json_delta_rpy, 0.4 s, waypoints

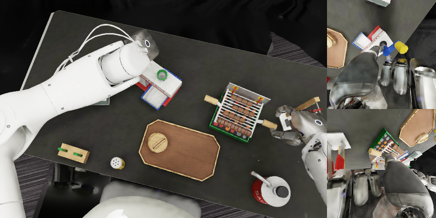R 539 -254 138, 4 34 -94, -99 11 0, 42, tips -45 -75 202, -41 -125 201, -17 -80 100, 3 -81 93, 21 -87 83. L 596 222 176, 14 33 -93, 95 -30 4, 21, tips -33 88 196, -33 119 197, -12 80 100, 7 81 93, 26 87 83. Camera 251 30 972, 25 9 -96, 33 -95 0

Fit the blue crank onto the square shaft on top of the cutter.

{"right": {"position": {"x": 0.2, "y": 0.0, "z": 0.2}, "rotation": {"roll": 0.0, "pitch": -0.1, "yaw": 0.3}, "grip": 0.47, "thumb": {"thumb_x": 0.3, "thumb_y": -0.7, "thumb_z": -0.2}, "index": {"index_x": 0.5, "index_y": 1.3, "index_z": -0.2}}, "left": {"position": {"x": 0.8, "y": 0.9, "z": -10.1}, "rotation": {"roll": 0.5, "pitch": 0.0, "yaw": 0.4}, "grip": 0.00, "thumb": {"thumb_x": -0.1, "thumb_y": -0.3, "thumb_z": 0.1}, "index": {"index_x": 0.2, "index_y": -0.5, "index_z": -0.2}, "ring": {"ring_x": 0.0, "ring_y": -0.1, "ring_z": 0.1}}}
